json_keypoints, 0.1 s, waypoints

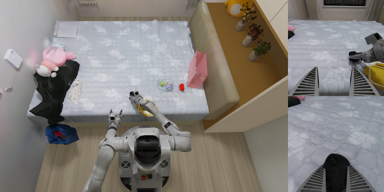R 612 119 42, 66 35 -67, 48 -88 1, 51. L 361 259 210, 87 0 -50, 1 -100 1, 86. Camera -153 39 1501, 46 -2 -89, -2 -100 2
{"right": {"points": [533.0, 77.0, 122.4, 594.7, 150.2, 41.7, 628.7, 87.6, 42.3]}, "left": {"points": [257.5, 258.4, 270.1, 361.7, 205.8, 210.5, 361.2, 311.3, 209.7]}}

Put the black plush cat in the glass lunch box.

{"right": {"points": [533.7, 76.7, 166.8, 596.5, 148.9, 86.6, 628.5, 88.0, 86.4]}, "left": {"points": [257.8, 257.7, 270.5, 362.0, 204.7, 210.8, 361.5, 310.9, 210.1]}}
